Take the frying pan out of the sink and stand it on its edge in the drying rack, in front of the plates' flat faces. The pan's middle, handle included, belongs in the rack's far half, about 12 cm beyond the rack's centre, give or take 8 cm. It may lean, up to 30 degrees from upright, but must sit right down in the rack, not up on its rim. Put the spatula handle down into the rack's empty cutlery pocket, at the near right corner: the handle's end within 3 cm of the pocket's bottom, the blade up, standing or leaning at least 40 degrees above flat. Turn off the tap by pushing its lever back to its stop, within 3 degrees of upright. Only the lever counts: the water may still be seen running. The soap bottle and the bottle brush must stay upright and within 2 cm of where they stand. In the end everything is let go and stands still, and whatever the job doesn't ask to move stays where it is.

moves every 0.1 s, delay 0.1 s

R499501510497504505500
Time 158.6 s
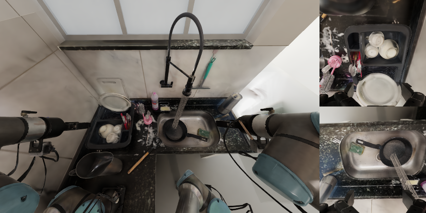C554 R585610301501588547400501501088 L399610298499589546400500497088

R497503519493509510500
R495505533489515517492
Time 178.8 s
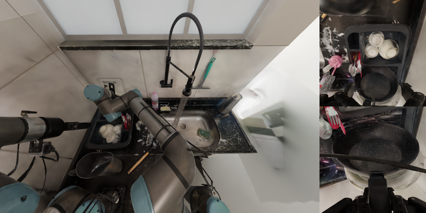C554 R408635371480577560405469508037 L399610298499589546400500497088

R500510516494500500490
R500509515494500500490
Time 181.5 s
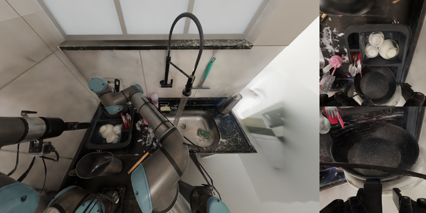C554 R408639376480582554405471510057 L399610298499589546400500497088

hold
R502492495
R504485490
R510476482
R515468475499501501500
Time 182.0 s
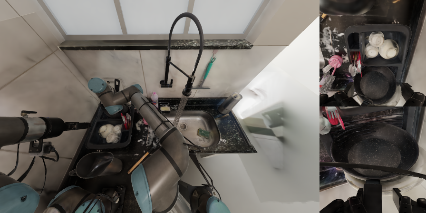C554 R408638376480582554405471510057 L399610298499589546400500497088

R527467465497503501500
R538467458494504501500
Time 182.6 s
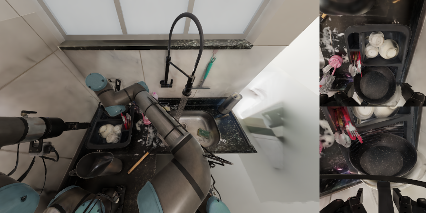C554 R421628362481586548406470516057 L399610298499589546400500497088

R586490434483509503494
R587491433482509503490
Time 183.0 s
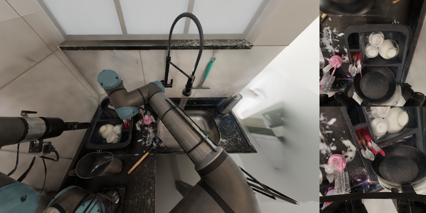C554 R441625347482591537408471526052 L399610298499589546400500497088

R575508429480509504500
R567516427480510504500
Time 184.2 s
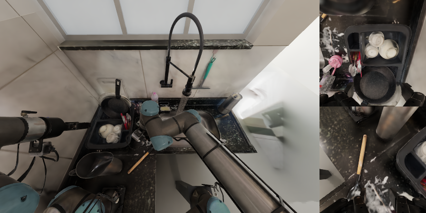C554 R472656293477597489421488560047 L399610298499589546400500497088

R506578451482509504500
R503577462484508503500
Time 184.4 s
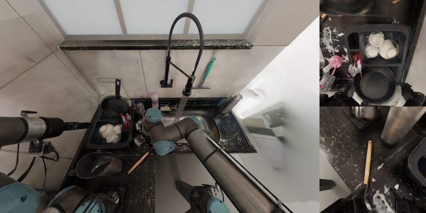C554 R473665285475595481424492564047 L399610298499589546400500497088

R501572474487506502500
R499565482489505502500
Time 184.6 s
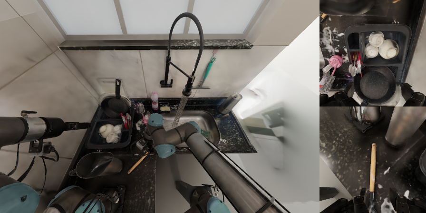C554 R474674280473593476426496567047 L399610298499589546400500497088

R499547489493504501500
R499530493496502501500
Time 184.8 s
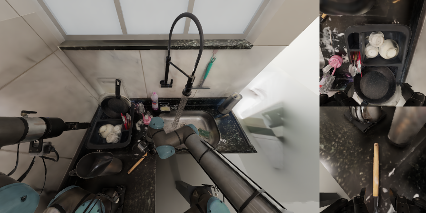C554 R474683278471592472428499569047 L399610298499589546400500497088

R500517496
R500508498
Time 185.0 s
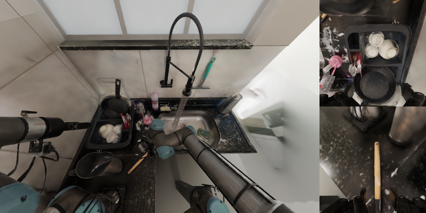C554 R473687277471591470428500570047 L399610298499589546400500497088

R501504499
R501502499
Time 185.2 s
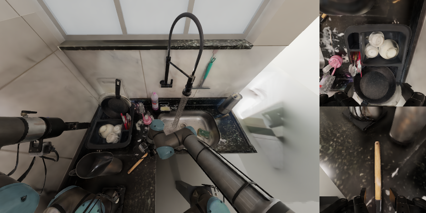C554 R473688276471591470428500570047 L399610298499589546400500497088

hold
hold
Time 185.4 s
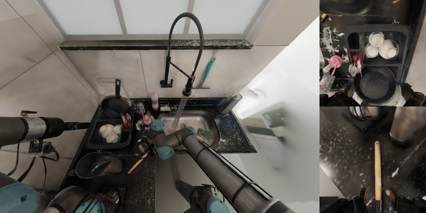C554 R474688276471591470428500570047 L399610298499589546400500497088

hold
hold
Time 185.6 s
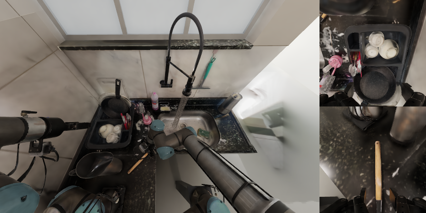C554 R474689276470591470429500570047 L399610298499589546400500497088

R497510499
R494520498
R490536495
R487549493499501500500
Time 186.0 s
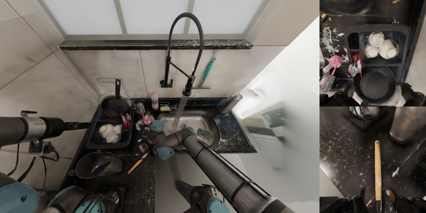C554 R473690276470591470429500570047 L399610298499589546400500497088

R486553491
R486554491
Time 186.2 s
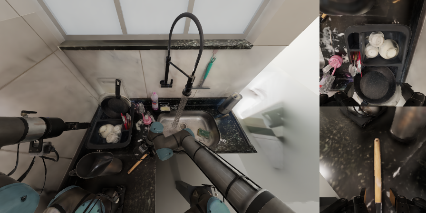C554 R472696275470591470429500570047 L399610298499589546400500497088

R487546490
R489538491
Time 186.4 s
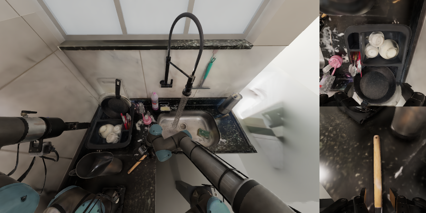C554 R470702274470590470429500570047 L399610298499589546400500497088

R491528492
R493520494
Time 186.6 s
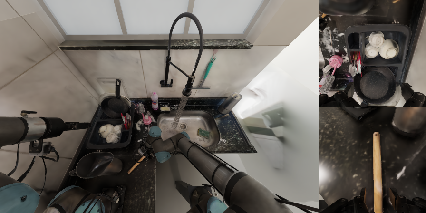C554 R469707273470590470429500571047 L399610298499589546400500497088

R495514496
R497509497
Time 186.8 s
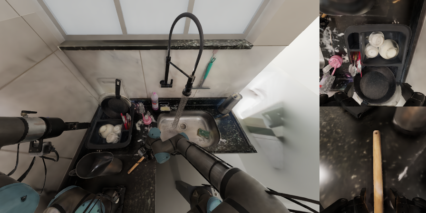C554 R468710273470590470429500571047 L399610298499589546400500497088

R498506498500500500493
R499504498500500500493
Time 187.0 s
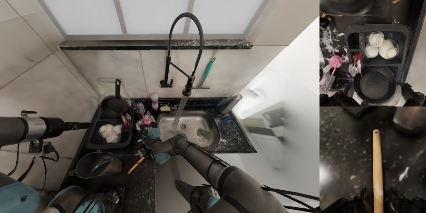C554 R468711272470590470429500571047 L399610298499589546400500497088

R499503499500500500460
R500503499500500500460
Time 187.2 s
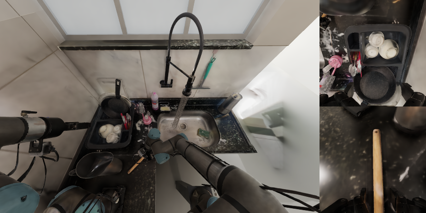C554 R467711272470590470429500571044 L399610298499589546400500497088

R500502499500500500460
R500502499500500500461
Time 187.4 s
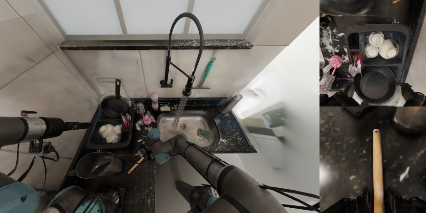C554 R467712272470590470429500571033 L399610298499589546400500497088

R500501500500500500475
R500501500500500499481
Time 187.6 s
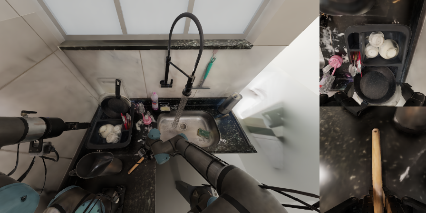C554 R467712272470590470429500571020 L399610298499589546400500497088

R500501500500500499481
R500492500500500499481
R500483500
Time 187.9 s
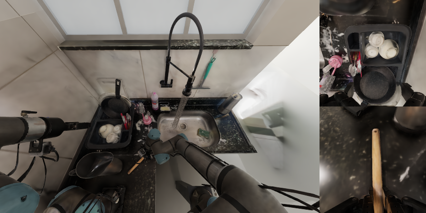C554 R467712272470590470429500571020 L399610298499589546400500497088

R500470501502499500490
R499458504505497501490
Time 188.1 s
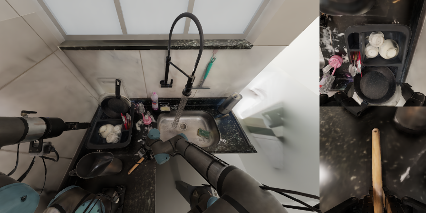C554 R468711272470591470429500571020 L399610298499589546400500497088

R500449508510493502490
R500443511515490503490
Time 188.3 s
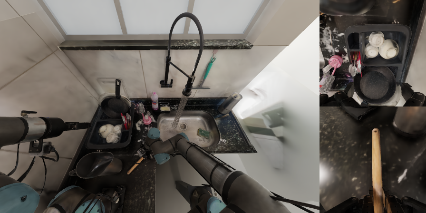C554 R467706272470591471429499570020 L399610298499589546400500497088

R500440516522485505490
R500439520527482506490
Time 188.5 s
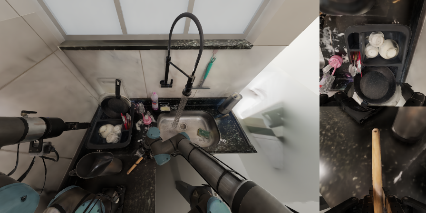C554 R467700273470592475426494567019 L399610298499589546400500497088

R500439523532479507490
R500439525534477507490
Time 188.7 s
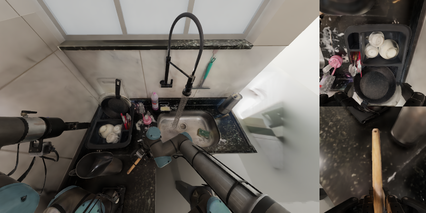C554 R467693276469593482422486561019 L399610298499589546400500497088

R501439525536476507490
R501438526537476507490
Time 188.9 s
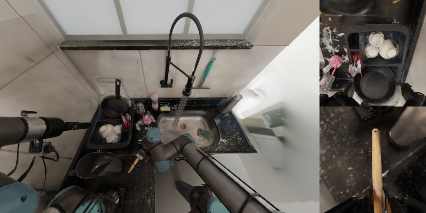C554 R467686279467594493417475550019 L399610298499589546400500497088

R500439526537476507490
R499439526537476507490
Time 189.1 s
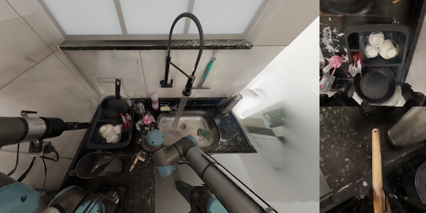C554 R467678282464593503414466537019 L399610298499589546400500497088

R496442525537476507490
R494445525537476508490
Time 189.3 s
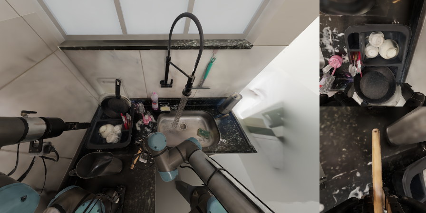C554 R467671285460591514412458522019 L399610298499589546400500497088

R489451524537475508490
R484456523537475508490
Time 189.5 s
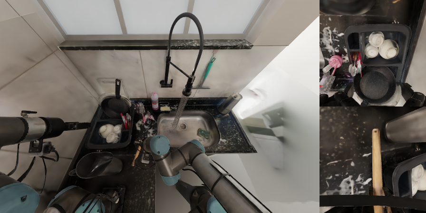C554 R466665288455586523412453507019 L399610298499589546400500497088

R479462522538475507490
R475466521538476507490
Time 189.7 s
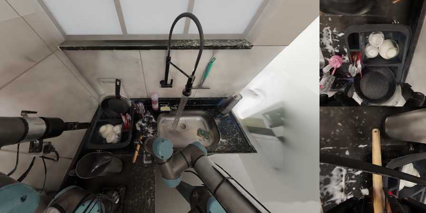C554 R464659291449581531414450490019 L399610298499589546400500497088

R472469521538476507490
R471471520537476508490
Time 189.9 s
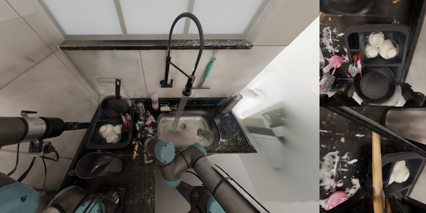C554 R461655293443573537418450473019 L399610298499589546400500497088

R470471520537476508490
R470472519537476508490
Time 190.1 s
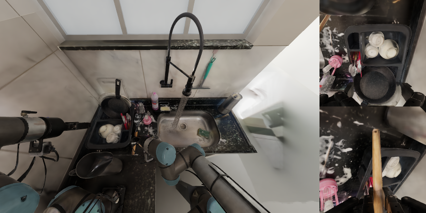C554 R458652296437565542423453457019 L399610298499589546400500497088

R470472519537476507490
R470472519537476507490
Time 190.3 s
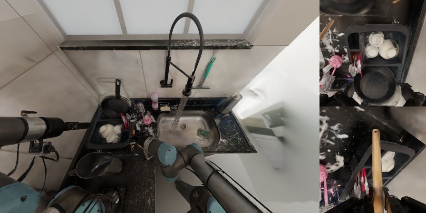C554 R454648298430556545430457443019 L399610298499589546400500497088

R470473518536476507490
R469473518536477507490
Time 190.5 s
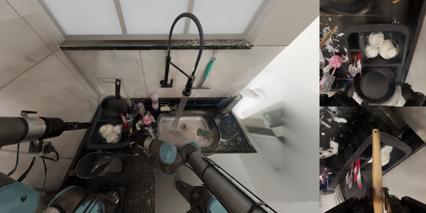C554 R450645300424547545437465430019 L399610298499589546400500497088

R468478516531480506490
R467482514527482506490
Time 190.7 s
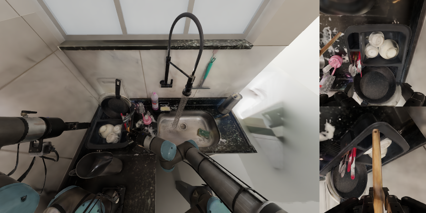C554 R446642303418538543446474420019 L399610298499589546400500497088

R467488510520487504490
R468493507514491503490
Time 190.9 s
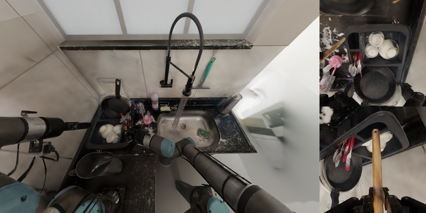C554 R443640304414531541453483414019 L399610298499589546400500497088

R476497504509494502490
R484498502505497501490
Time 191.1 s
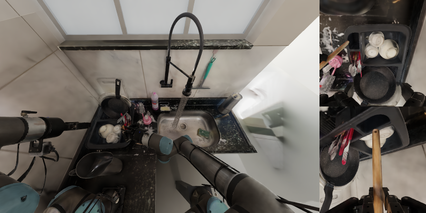C554 R439639305412527539457488411019 L399610298499589546400500497088

R491499501503498501490
R495499501
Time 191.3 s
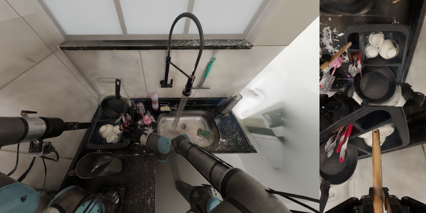C554 R437639305411525538458490410019 L399610298499589546400500497088

R497499501
R498499501
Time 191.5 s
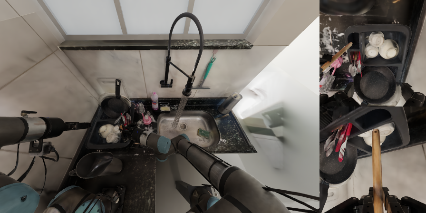C554 R436639305411525538459490409019 L399610298499589546400500497088

hold
hold
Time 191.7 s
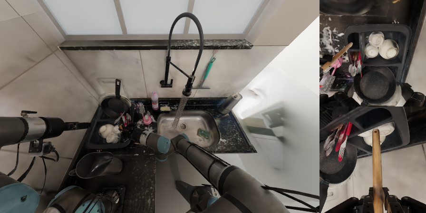C554 R436639306411524538459490409019 L399610298499589546400500497088

hold
hold
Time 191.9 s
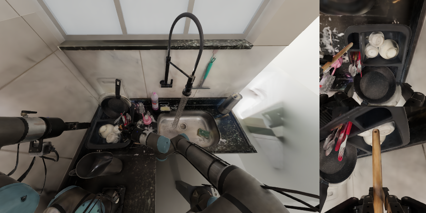C554 R435639306411524538459491409019 L399610298499589546400500497088

R501509500
R501518500
R501532500
R501544499500500501490
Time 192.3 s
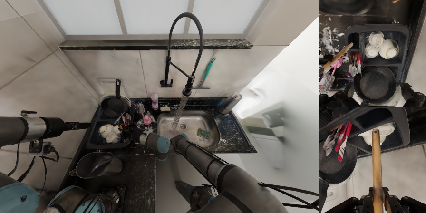C554 R435640306411524538459491409019 L399610298499589546400500497088

R500552500500501502490
R500557500500501503490
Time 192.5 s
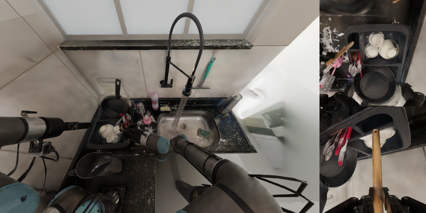C554 R435645306410524538459491409019 L399610298499589546400500497088

R500559499499501504490
R500559499499501504490
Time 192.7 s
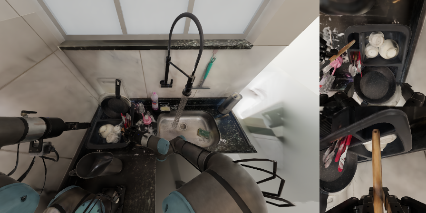C554 R435651306410523538459490409019 L399610298499589546400500497088

R501553499499501505490
R501547498499500505490
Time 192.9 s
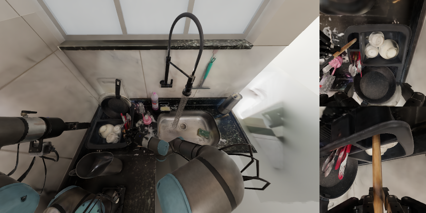C554 R435658306410521538459489409019 L399610298499589546400500497088

R502537499500500505490
R502529500500500505490
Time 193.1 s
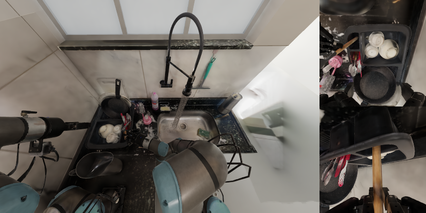C554 R435664306410519538459488410019 L399610298499589546400500497088

R502521500500501504490
R502516500500501503490
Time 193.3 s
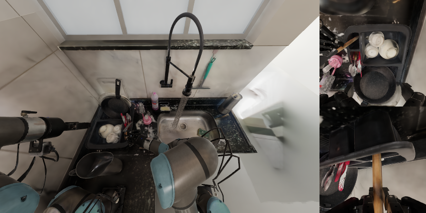C554 R435668306409517538459488409019 L399610298499589546400500497088

R502511500
R502507500
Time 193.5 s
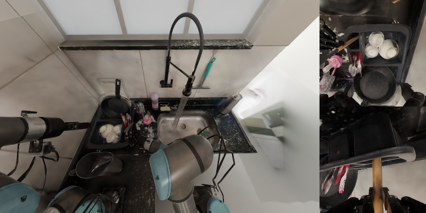C554 R435670305409516538459487410019 L399610298499589546400500497088

R502504501
R501502501
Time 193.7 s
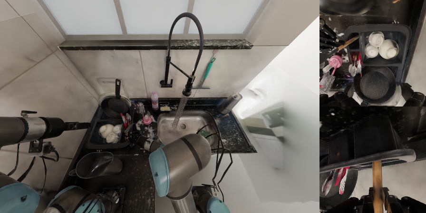C554 R435671305409516539459487410019 L399610298499589546400500497088

hold
hold
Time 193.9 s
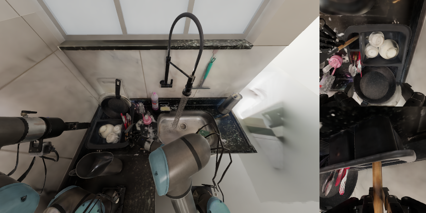C554 R436671305409515539459487410019 L399610298499589546400500497088

R501500501500500500529
R501500500500500500529
